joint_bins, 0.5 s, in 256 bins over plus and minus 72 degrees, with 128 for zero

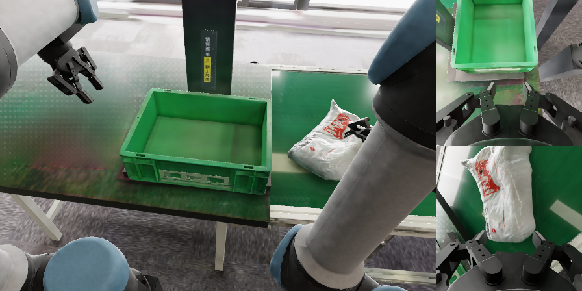R joints -216 -82 136 -159 -63 19, 504 -310 87, 45 22 -86, -65 -57 -49, 81. L joints -161 -92 105 -95 -114 111, 401 422 269, 1 -42 -91, -100 0 -1, 50. Camera -126 18 702, 67 10 -73, 16 -99 2

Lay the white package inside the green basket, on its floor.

121 147 103 161 137 97 253 128 128 128 128 128 128 150
